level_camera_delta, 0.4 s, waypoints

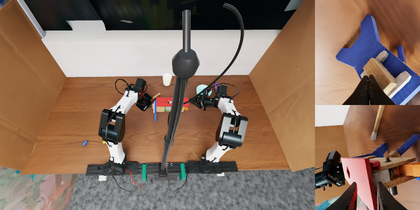R 224 809 560, -84 40 37, 37 92 -17, 19. L -42 859 554, 42 89 20, 62 -44 65, 0. Camera 995, 1 84 55, 100 -1 0

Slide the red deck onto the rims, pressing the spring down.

R496507497499500500491 L501498502501500500500
